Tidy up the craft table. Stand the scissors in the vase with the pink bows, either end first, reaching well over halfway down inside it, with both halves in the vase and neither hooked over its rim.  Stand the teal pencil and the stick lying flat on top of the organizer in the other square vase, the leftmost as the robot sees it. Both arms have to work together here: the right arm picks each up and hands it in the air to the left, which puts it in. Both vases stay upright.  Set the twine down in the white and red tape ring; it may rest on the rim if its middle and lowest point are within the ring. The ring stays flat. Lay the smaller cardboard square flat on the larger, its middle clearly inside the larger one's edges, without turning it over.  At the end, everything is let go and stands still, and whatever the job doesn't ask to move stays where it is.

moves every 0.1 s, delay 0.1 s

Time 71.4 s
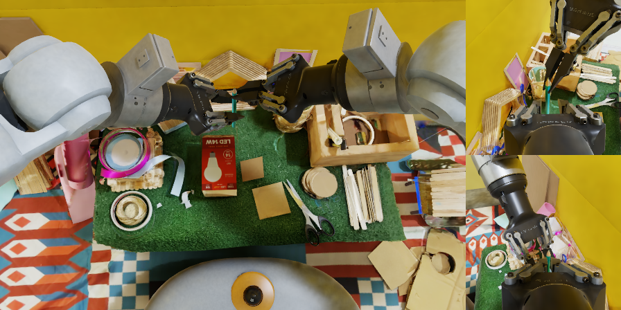C576 R499622306425563519525501597007e626577233 L505638303562575523535499406029e395549226

hold
hold
L497499502500500500470
L495499504500500500470
L495499504500499500480
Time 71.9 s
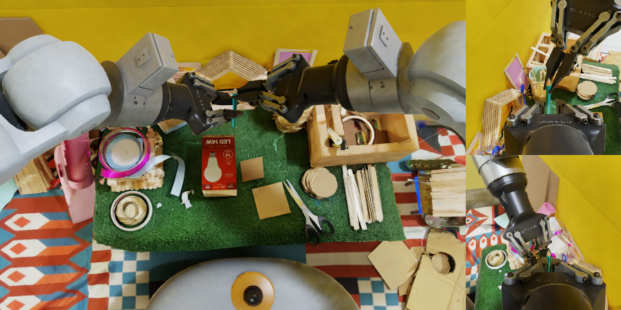C576 R499622305425563519525501597007e626577233 L505638304562575523535499406013e395549226

L497499502500499500495
L498500501500500500495
L498500501500500500495
L498500502
L498500502
L498500502
L498500502
L498500502
L498500501
L498500501
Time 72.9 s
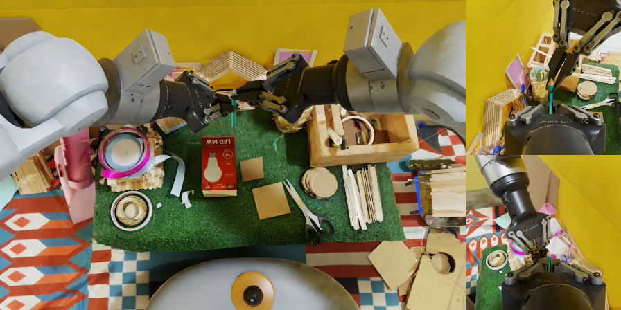C576 R499622305425563519524501597006e626577233 L504637304562575522535499406006e395549226

L498500501
L498500501
L498500501
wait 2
R500501500500500500519
R500501500500500500519
R500501500500500500515e501486501
R499499499500500501505e502481502 L503501497
R513487497 L489498496499498500495e495494492
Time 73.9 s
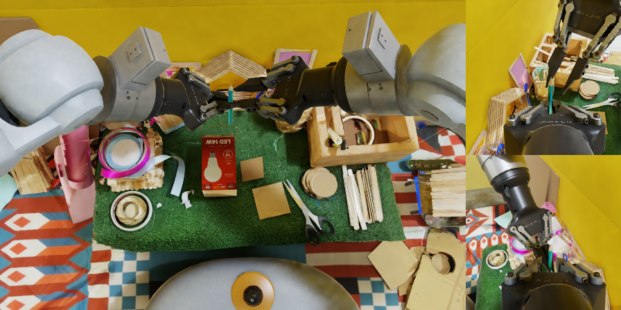C576 R499623305425563519525501597023e627574232 L503637305562575524536500407006e394549225

R524477494 L475495495499496500495e487494482
R538486502506488491500 L459486507500488501495
R546501509511477482500e498465504 L453479516499481502495
R548516522513474478500e487466515 L451482522499478501495
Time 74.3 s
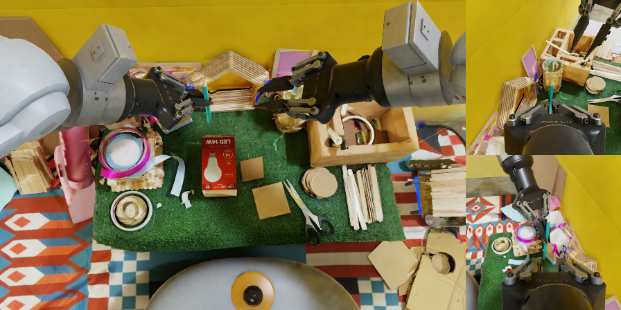C576 R511620304429570513512494599024e630567230 L490634307557576530548499412006e390548218

R545524524514472476500 L451489523499478501495
R543529523513471475500 L447497523498478501495
R542529522513471475500 L447499524499479501495
R541529522513471476500 L446500526499478501495
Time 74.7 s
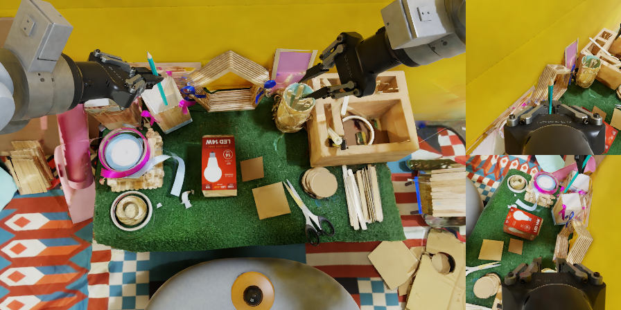C576 R530631312455589504466478591024e623556237 L469631317543578545573498432006e385548210

R541530521513470475500 L445501526499478501495
R541530520513470475500 L447508525499478501495e500497499
R540530518513470475500e490500508 L447516524499477501495e503497504
R539532518512470476500e495505505 L457520518498481502495
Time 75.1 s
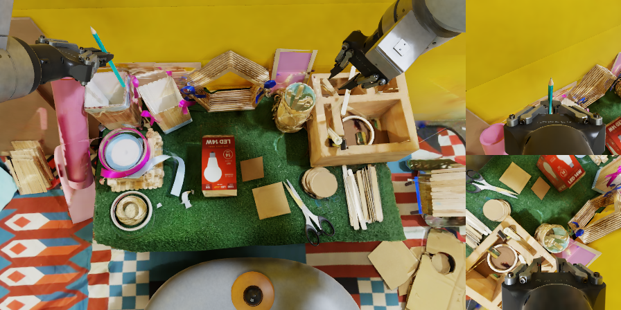C576 R549643322488599512423483562024e616552242 L446633328526579555591499460006e383549208

R536536516511470477500 L467519514498485501495
R524540510506481485500 L484512507499493501495
R512540506502490493500 L495505502
R504525503500496497500 L502500501e504490503
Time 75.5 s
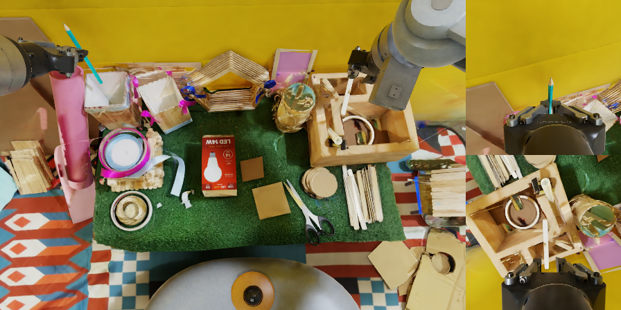C576 R562657330508596526405500532024e614555244 L435639333514581557597500476006e384549210

R501509498 L502500501e504490503
R498500499
R498499499
R497499499 L502500500
